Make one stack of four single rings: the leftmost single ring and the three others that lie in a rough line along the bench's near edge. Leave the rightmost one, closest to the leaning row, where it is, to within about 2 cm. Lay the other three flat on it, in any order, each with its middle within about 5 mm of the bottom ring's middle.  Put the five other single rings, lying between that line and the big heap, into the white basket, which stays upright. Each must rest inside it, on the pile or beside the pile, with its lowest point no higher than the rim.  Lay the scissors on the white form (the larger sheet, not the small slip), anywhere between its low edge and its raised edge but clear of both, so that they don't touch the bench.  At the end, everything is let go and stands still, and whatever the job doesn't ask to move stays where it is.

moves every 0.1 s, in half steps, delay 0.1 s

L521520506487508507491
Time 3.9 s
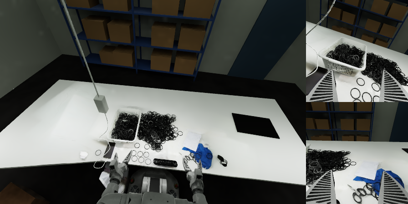C547 R587765346510537592599499489119e550720187 L453764357505537593596471506119e456723196

L541540512473516513490
L552540519469522515485e424626595
L554536523471522517491e432644639
L557534527473524517486
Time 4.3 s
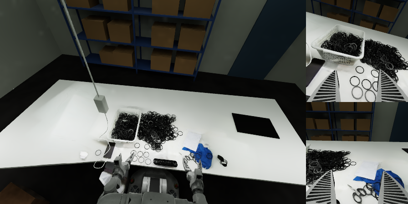C547 R587765346510537592599499489119e550720187 L461775358511558581598481500098e446738209

L555534527483522516491
L526518520483512512500
L523526514477514510491e248442666
L509516509475508512491e187344683
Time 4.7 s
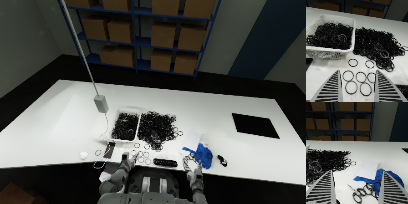C547 R587765346510537592599499489119e550720187 L472779362517564575598486490083e428747230

L515536509463514517500e134092865
L493548495462506520500e199102835
L497584486444508527490e295074888
L495618484433510532490e375138883
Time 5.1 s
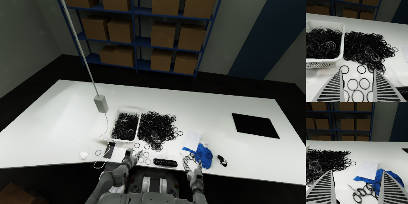C547 R587765346510537592599499489119e550720187 L485774365529563572596483476073e400730253

L449618495438498542500e435174839
L367600522452480551491e473218748
L316572553471468551491e490268652
L316536569486464543500e497328577
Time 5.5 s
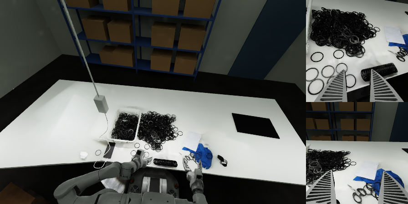C547 R587765346510537592599499489119e550720187 L495789356532581549593483468057e389706286

L366498569501472528500e498396526
L467492557497500510500
L514510517490508505500
L512492521e512464561
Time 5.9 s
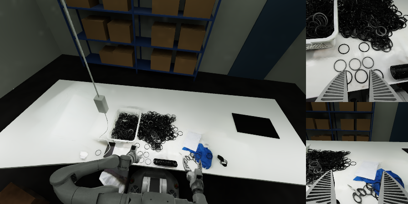C547 R587765346510537592599499489119e550720187 L480793362518587546597493476057e389691296

L505476528506498503500e511444555
L502462542511494505500e511440551
L521476550499504510500e548418612
L541496554486512517490e587410655
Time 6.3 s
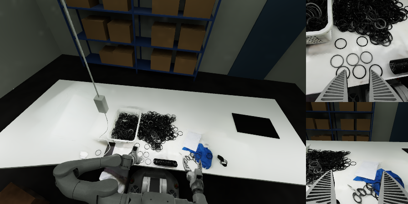C547 R587765346510537592599499489119e550720187 L482797359517590541597493475057e394687309

L552512560476522522490e623406676
L550524568471528529485e651402677
L551522574473530529491e666412649
L558522559476528522486e665442609
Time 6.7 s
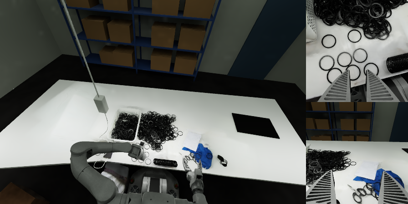C547 R587765346510537592599499489119e550720187 L491804366508598519593499464036e413678331

L555530531475524514491
L537522515483516510500
L523526506491510507496e575492525
L516532497492506503500e562494516
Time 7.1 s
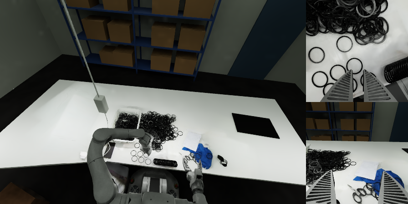C547 R587765346510537592599499489119e550720187 L499810370502600505588501453024e435673344

L514524505494504503500
L512520505494504503500
L508520497494504503500
L506518495
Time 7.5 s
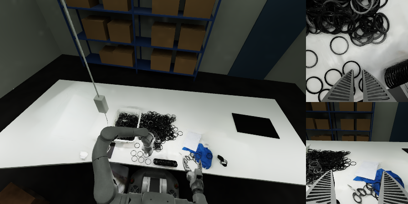C547 R587765346510537592599499489119e550720187 L501814371500600502587501451021e444673346

L506514497496502500500e526498504
L504512498e528496503
L504506504
L504508502
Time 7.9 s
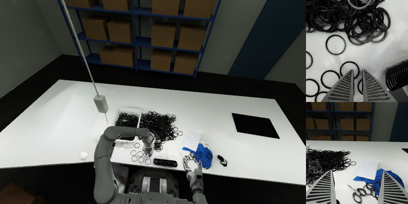C547 R587765346510537592599499489119e550720187 L501817370500600500587500450021e448674347

L502510502
L500508500
L500504502
hold
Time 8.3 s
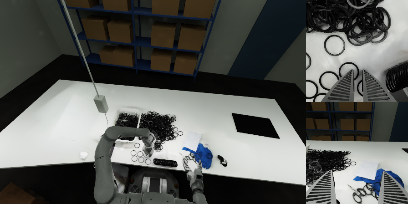C547 R587765346510537592599499489119e550720187 L502818370500600500587500450021e448674347

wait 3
L502502500
L502502498
L502504498
L500506498
L500506500
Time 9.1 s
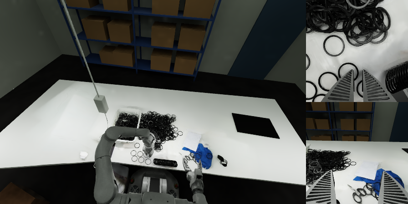C547 R587765346510537592599499489119e550720187 L502819370500600500587500450021e449674347

L500504500e512496501
Le512494501
L500500502
hold
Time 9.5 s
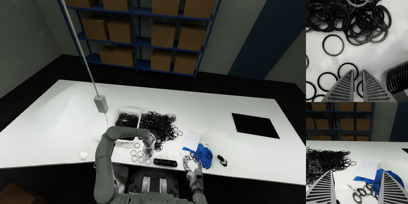C547 R587765346510537592599499489119e550720187 L502820370500600500587500450021e450674347

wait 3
L500500502500500500494
L500502502500500500494
L502502500500500500492
L502502500
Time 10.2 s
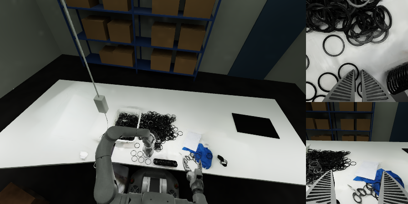C547 R587765346510537592599499489119e550720187 L502820370500600500587500450013e450674347

L502502500500500500488
L502500500500500500491
L500500500500500500495
L500500500500500500495
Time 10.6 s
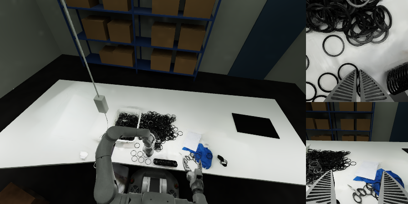C547 R587765346510537592599499489119e550720187 L502820370500600500587500450005e450672347

L500500500500500500495
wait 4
L500466500
L500430500
L474406518502506504495
L449400537503512508495
L440398544503512510495
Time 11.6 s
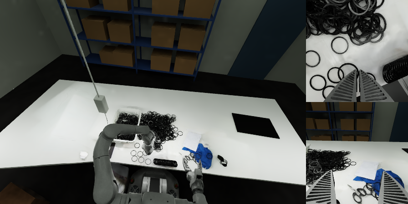C547 R587765346510537592599499489119e550720187 L497805373497600500584503446005e447664345

L440400544503512510495
L434408546503514510495
L428414551503514510495
L430446549503512508495
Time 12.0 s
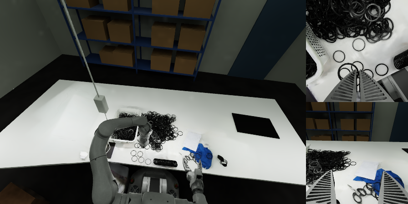C547 R587765346510537592599499489119e550720187 L486789380491600502579508440005e444655342

L436474544503510506495
L437490536501508506495
L458496520
L458498520498504504495e502492498
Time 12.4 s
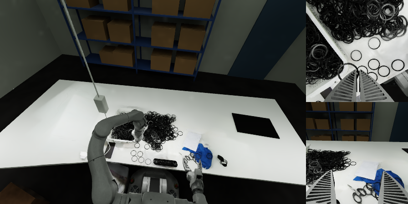C547 R587765346510537592599499489119e550720187 L473784390487599505574513434005e441653341

L446498529500508504495e502492498
L439492540503508506495
L460496524
L458500520498504504495
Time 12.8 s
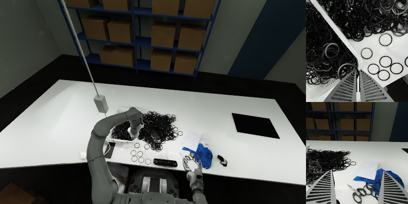C547 R587765346510537592599499489119e550720187 L463784396484598507571516431005e440653341

L446500529499508506495e506492499
L437500532499508506495e510488497
L467492531502506502495
L467496531502504502495
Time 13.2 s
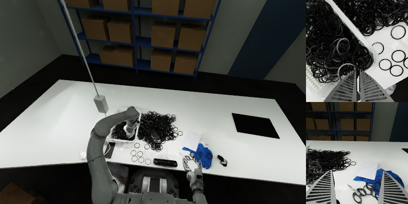C547 R587765346510537592599499489119e550720187 L453784401480598507567518428005e441653341

L449502537502506504495e514492499
L445502537503508506495e518490500
L471492535504508504495
L482508526
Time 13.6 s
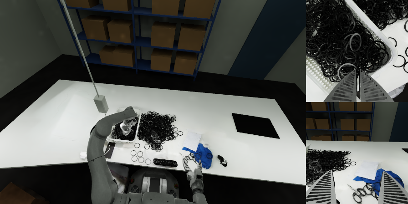C547 R587765346510537592599499489119e550720187 L442785408477597509562521425005e443653341

L482520520
L481526514
L485522509
L487518507e516506505
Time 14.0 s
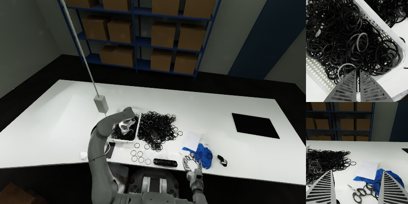C547 R587765346510537592599499489119e550720187 L439788411477597509562522425005e444655342

L491514507e518502504
L501504512
L501504508
L496508504
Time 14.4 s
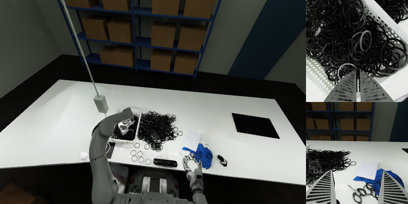C547 R587765346510537592599499489119e550720187 L437791412477597509562522425005e446656343

L494510505
L492508505
L494506505
hold
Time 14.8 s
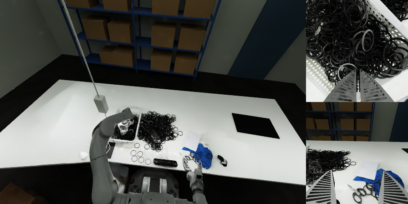C547 R587765346510537592599499489119e550720187 L435793413477597509562522425005e446657343

hold
hold
hold
L502498500500500500517
L502498500500500500517
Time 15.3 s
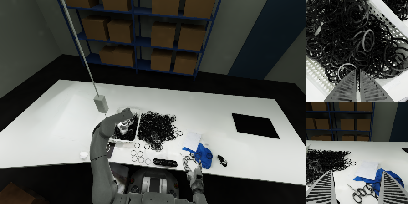C547 R587765346510537592599499489119e550720187 L435793413477597509562522424008e446656343

L527464489498504496514
L552430479495508492500
L564442478497506492500
L566472480499504492500
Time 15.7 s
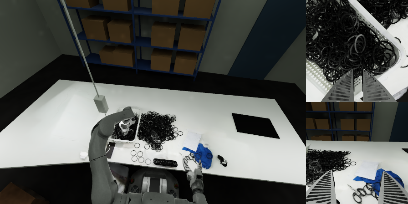C547 R587765346510537592599499489119e550720187 L444785410482598508560517422021e446652341

L566492472497504494500
L539494482
L541496482498504496500
L556496477495504494500
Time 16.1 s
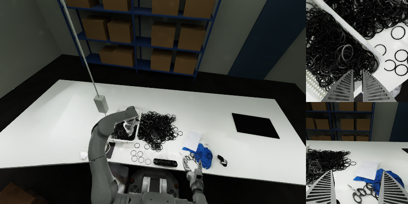C547 R587765346510537592599499489119e550720187 L453784406485599507558514420021e447649340

L570496472495504494500
L543498482
L540502480498504498500
L556502475498504496500e524490498
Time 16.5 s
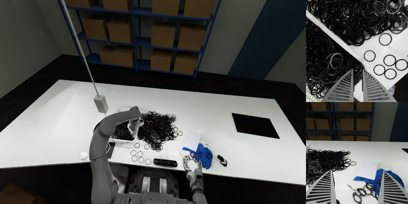C547 R587765346510537592599499489119e550720187 L464784403489599506557511418021e449648340

L569500468495506494500e528488497
L543496488
L543508488500504496500
L556520479497504494500
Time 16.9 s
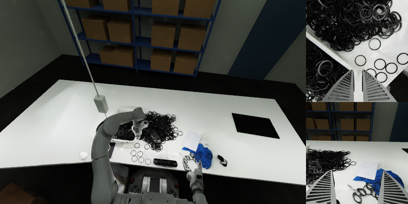C547 R587765346510537592599499489119e550720187 L475784398492600504554507416021e454648340

L566528472497504494500
L558542477498504496500
L550556479498504496500
L546560480
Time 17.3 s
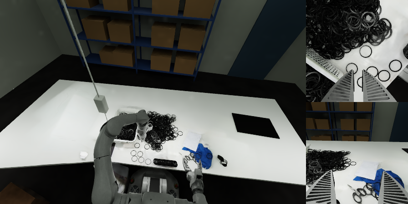C547 R587765346510537592599499489119e550720187 L487792394496600502552504415021e457652342

L529538485
L529538487498502496500
L539550486
L545560482498504496500
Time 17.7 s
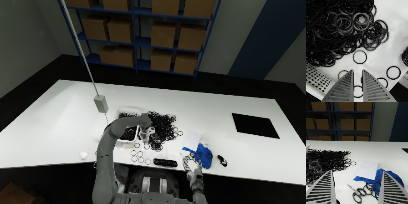C547 R587765346510537592599499489119e550720187 L493801391498600502552503414021e461658344

L529540485
L517536490
L516538495
L516540495
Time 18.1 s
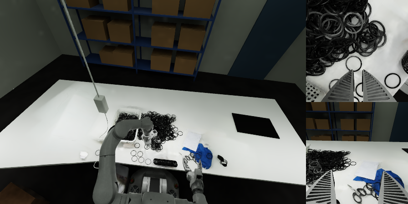C547 R587765346510537592599499489119e550720187 L498810389499600501550501414021e464664345

L514534495500500498500
L512528497
L508522499
L506518499
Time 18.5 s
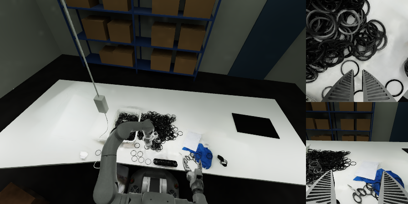C547 R587765346510537592599499489119e550720187 L500815388500600500550500414021e466668346

L502510500
L500508502
L498510504
L498512502
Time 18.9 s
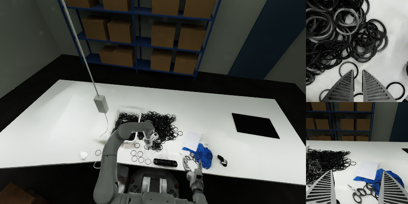C547 R587765346510537592599499489119e550720187 L500817388500600501550501414021e466670346

L500510500
L500506500
L500506500
L500506502
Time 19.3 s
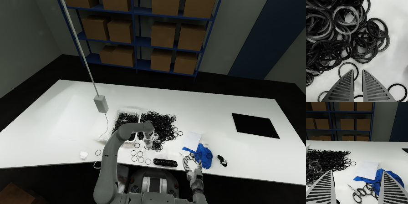C547 R587765346510537592599499489119e550720187 L501819388500600500550500414021e467671346

L498504502
hold
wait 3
L500500500500502500494
L500502500500502500494
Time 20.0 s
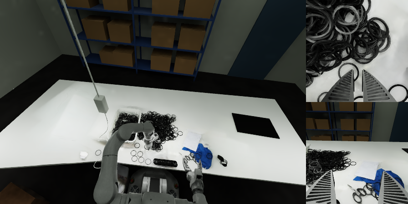C547 R587765346510537592599499489119e550720187 L500820388500600501550501413018e467672346

L502502498498500500492
L502502498
L500502500500500500488
L498502498500500500491
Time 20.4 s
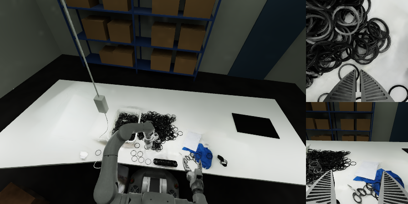C547 R587765346510537592599499489119e550720187 L501820388500600500550500413006e467672346

L498500498500500500495
L498500498500500500495
L498500498500500500495
hold
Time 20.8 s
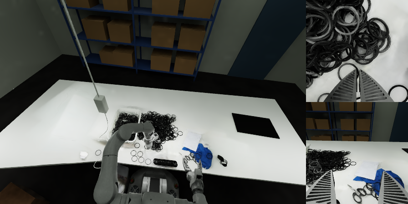C547 R587765346510537592599499489119e550720187 L501820388500600500550500413005e467671346

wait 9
L498466498
L498430498
L477406512503496506495
L454402522505494510495
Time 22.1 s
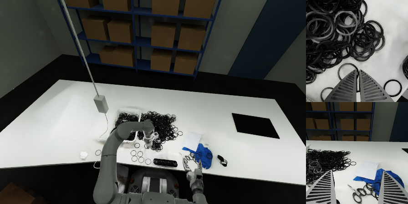C547 R587765346510537592599499489119e550720187 L499810388499600500550501413005e464665345

L446400527507492509495e467438487
L446400525507492509496e468438483
L436410524505492510495
L430416528505492510496
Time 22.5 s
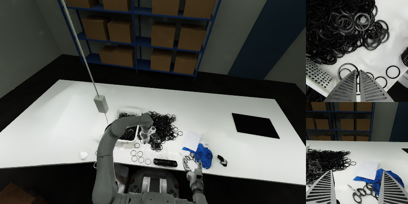C547 R587765346510537592599499489119e550720187 L488792393492600504554508416005e459654343

L428444529505492510496
L428470529505494510496
L432484524503496508496
L434490524503494506496e495486492
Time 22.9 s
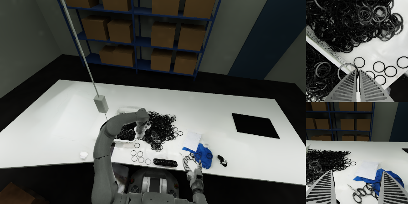C547 R587765346510537592599499489119e550720187 L474785398486599507556514418005e456649341

L430492527505494506496e497488494
L445490531507496505496
L442492527505496506496
L436496528503494506495
